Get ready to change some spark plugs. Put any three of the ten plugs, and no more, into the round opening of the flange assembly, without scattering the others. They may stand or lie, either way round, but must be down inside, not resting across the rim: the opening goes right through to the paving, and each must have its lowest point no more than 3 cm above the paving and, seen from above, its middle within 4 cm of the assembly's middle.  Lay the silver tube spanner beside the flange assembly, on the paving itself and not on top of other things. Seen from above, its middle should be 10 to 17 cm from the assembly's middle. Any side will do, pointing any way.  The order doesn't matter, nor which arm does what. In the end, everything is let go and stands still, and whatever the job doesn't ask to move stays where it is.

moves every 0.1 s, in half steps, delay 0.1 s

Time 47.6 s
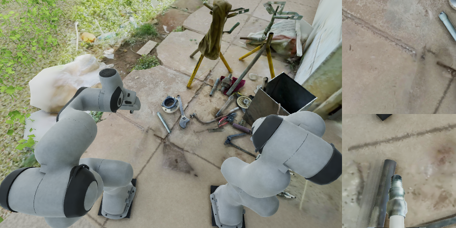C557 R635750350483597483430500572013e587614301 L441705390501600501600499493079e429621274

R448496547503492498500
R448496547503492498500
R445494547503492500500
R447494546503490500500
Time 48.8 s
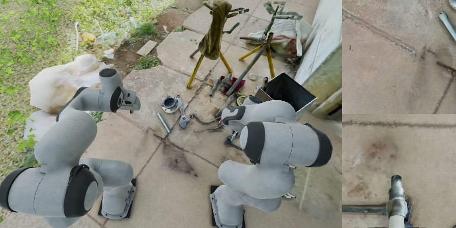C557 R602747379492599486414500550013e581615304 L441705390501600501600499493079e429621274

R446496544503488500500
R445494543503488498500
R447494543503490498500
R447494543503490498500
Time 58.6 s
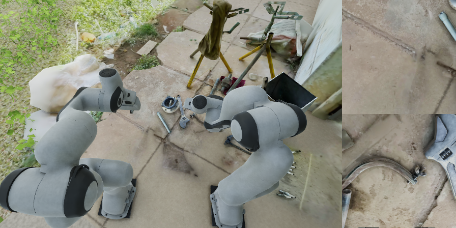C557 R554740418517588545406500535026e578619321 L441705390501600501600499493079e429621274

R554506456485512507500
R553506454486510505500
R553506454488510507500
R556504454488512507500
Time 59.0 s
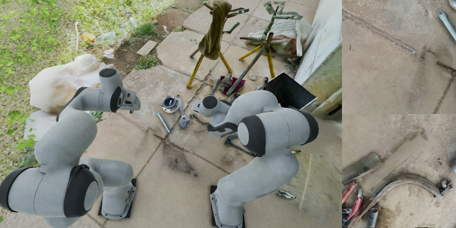C557 R566742409517592534409501542026e582617315 L441705390501600501600499493079e429621274

R554504456487512510500
R553504457488512507500
R551506455488510507500
R554504456489512509500
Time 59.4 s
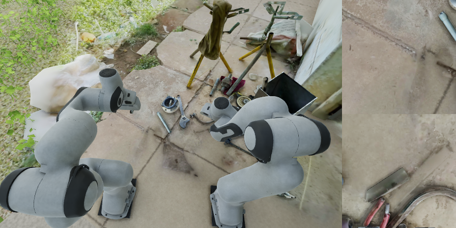C557 R577743399515596524414500550026e585615308 L441705390501600501600499493079e429621274

R554504456487512510500
R554504456487510510500
R553504457489512509500
R553506457489512509500
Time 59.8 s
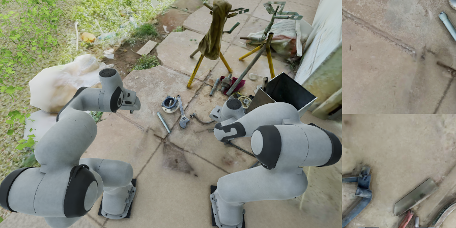C557 R589744390510598514418500558026e588615302 L441705390501600501600499493079e429621274

R553506454489512509500
R553504457489512511500
R553504457489512511500
R553504457489512511500
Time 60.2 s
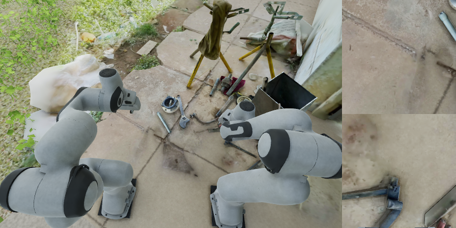C557 R600746381505600505424501565026e592614296 L441705390501600501600499493079e429621274

R551504455489512511500
R550504454490512513500
R550502454490514513500
R550504454490514513500
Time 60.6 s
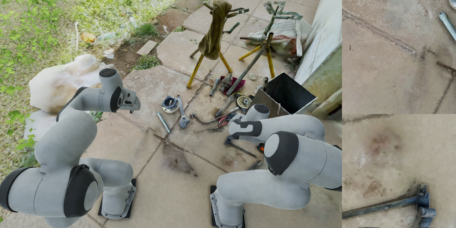C557 R611747371496600496430500572026e595615291 L441705390501600501600499493079e429621274

R551504455490512513500e520504480
R551502455491512512500e520504480
R551500455493510510500
R549502455495508509500
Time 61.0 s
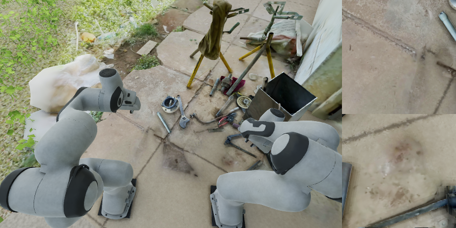C557 R622748361487599490437500578026e598615288 L441705390501600501600499493079e429621274

R551502451493510510500
R551502451492510509500
R552502453492510509500
R549502452493512510500
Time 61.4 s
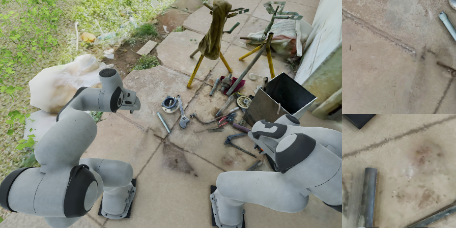C557 R632748351479597486443500582026e599616285 L441705390501600501600499493079e429621274

R547502449493514510500
R548500451495516509500
R548502451496520508500
R548504451496522508500
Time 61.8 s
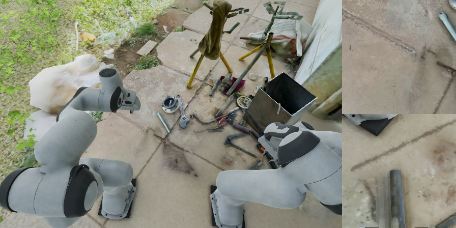C557 R642748340471594484453500588026e600616286 L441705390501600501600499493079e429621274

R547506449496522508500
R548508451496522508500
R549510452499524508500
R549512452499524508500
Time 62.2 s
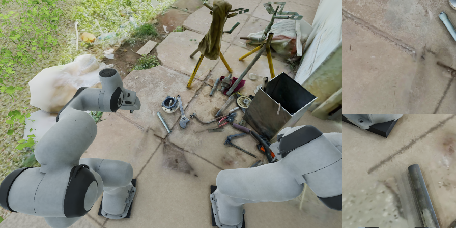C557 R652750329463592488469500595026e602616291 L441705390501600501600499493079e429621274

R546512452499524508500
R546514455498524507500
R549516455499526508500
R547518453499526508500
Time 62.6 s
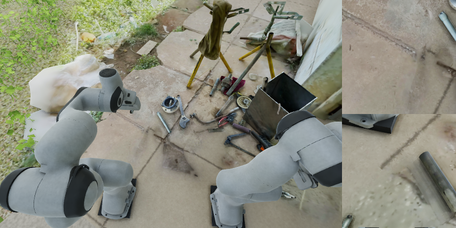C557 R661752319456590494487500599025e605618305 L441705390501600501600499493079e429621274

R550520454500526510500
R548520458502526509500
R550520457502526509500
R549522455502526509500
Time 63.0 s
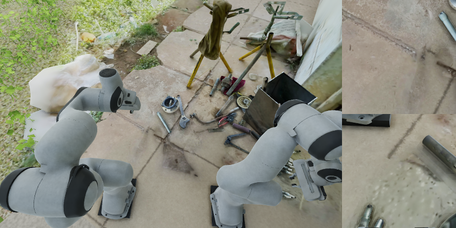C557 R671757309450587503507500600025e615626322 L441705390501600501600499493079e429621274

R548524458502524509500
R550526457502524509500
R548530461502526509500
R542532463503524508500e565542483
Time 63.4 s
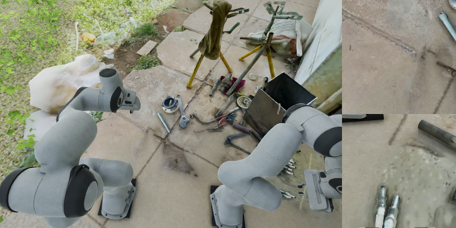C557 R680762299446583514525500597025e628635326 L441705390501600501600499493079e429621274

R527522476501514504500e541524478
R521518484501512502500
R517518489500512503500
R516526485501512504500
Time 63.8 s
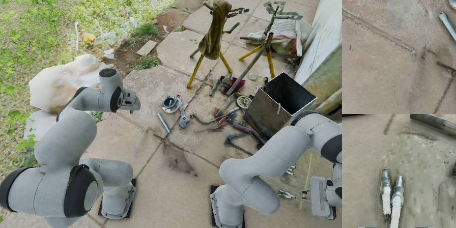C557 R685767294446581522537500593025e637641323 L441705390501600501600499493079e429621274

R515522483501510504500
R515512491501508502500
R511508494500506500500
R508512494498506501500
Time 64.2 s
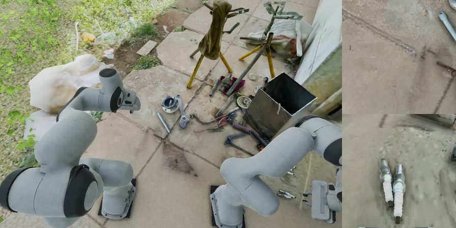C557 R688771292445579526543500590025e642646322 L441705390501600501600499493079e429621274

R507512492500506503500e513508485
R510512493501506502500e514508482
R510510490
R505504494
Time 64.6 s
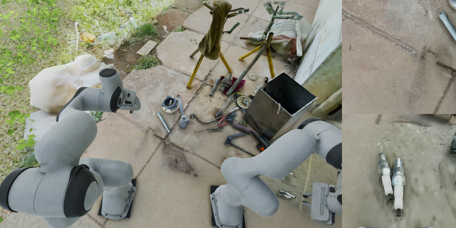C557 R689773290445579529546499589025e644648320 L441705390501600501600499493079e429621274

R503504500
hold
hold
hold
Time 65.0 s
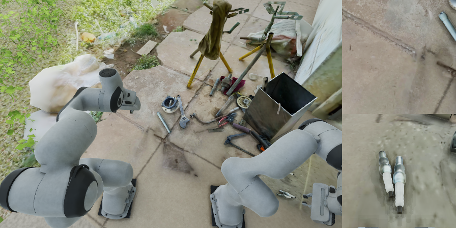C557 R689774290445578529546500589025e645648320 L441705390501600501600499493079e429621274

hold
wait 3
R487510510
R473520518
R466528521
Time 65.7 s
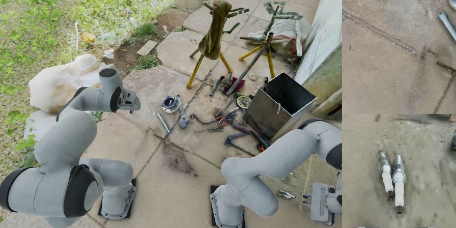C557 R688775291445579529546500589025e645648321 L441705390501600501600499493079e429621274

R471528518
R480522510
R483520508
R489514506
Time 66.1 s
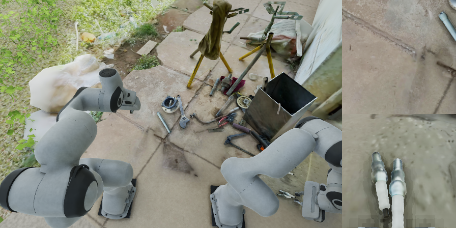C557 R682780294445579528546500589025e644649323 L441705390501600501600499493079e429621274

R492510506e501496489
R497504502500500500494e500494487
R497500500500500500494
R497500500500500500490
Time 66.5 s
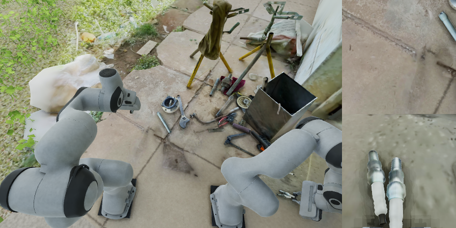C557 R681782295445579529547500589018e645649322 L441705390501600501600499493079e429621274

R498500501500500500491
R498500501500500500492
R497500500500500500495
R498500501500498500495
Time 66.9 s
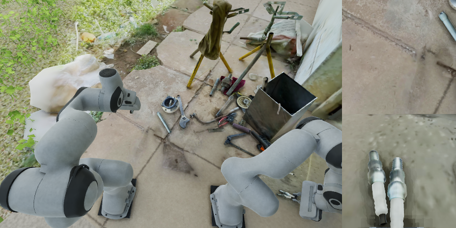C557 R681782295446579529547500588010e645649322 L441705390501600501600499493079e429621274

R498500501500498500495
R500476500500500500504
R500454500
R500420500
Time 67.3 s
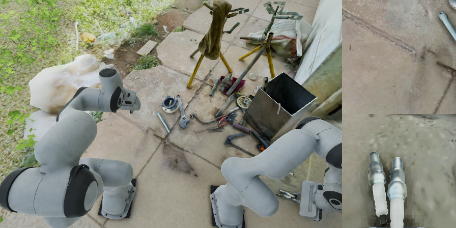C557 R681780295446579528546500589010e643647321 L441705390501600501600499493079e429621274

R500406500
R497440500
R497482500e490486490
R496510498
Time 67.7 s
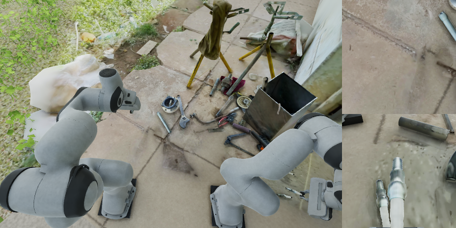C557 R681765295446579529547500588010e635637318 L441705390501600501600499493079e429621274

R500506500
R504496499
R503496500
hold
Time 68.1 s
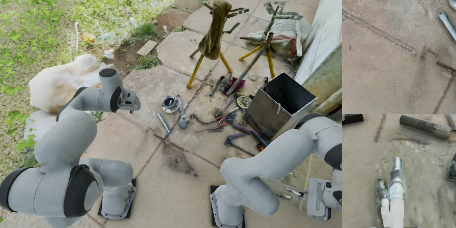C557 R681766295446579528546500589010e636637318 L441705390501600501600499493079e429621274

hold
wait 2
R488492517498492497500
R478486534497484492500
R466478554496476488500
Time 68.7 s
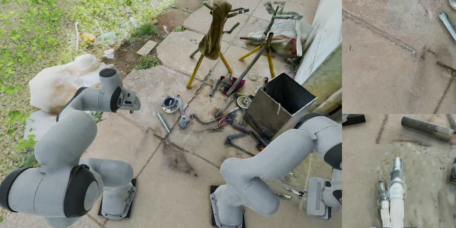C557 R680765297445580526543500590010e634636318 L441705390501600501600499493079e429621274

R462478552496474488500
R462478549495474486500
R462480549495476486500
R459480552496474485500
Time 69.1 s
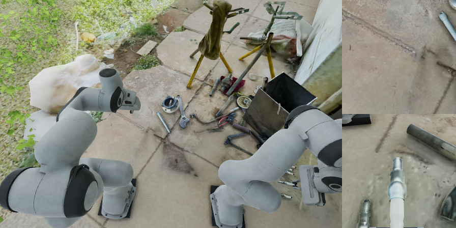C557 R673761309449585513524500597010e621627318 L441705390501600501600499493079e429621274

R461482551497474487500
R462482549499474486500
R462482549499472486500
R459484552499472483500
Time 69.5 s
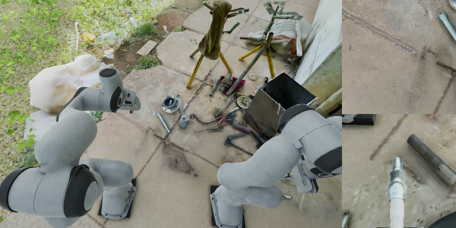C557 R665757320456590502504500600010e610620311 L441705390501600501600499493079e429621274

R458486550501474484500
R458488550502476486500
R458488550501478489500
R458490553501480489500
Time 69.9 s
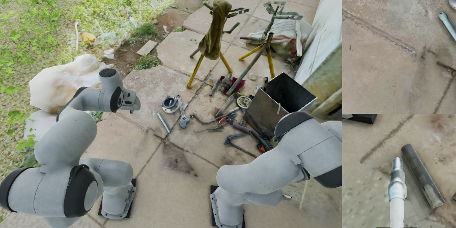C557 R656754331466594495484500599010e602617301 L441705390501600501600499493079e429621274

R456492551501480489500
R456494551503478488500
R455494550503478488500
R452496549504478489500
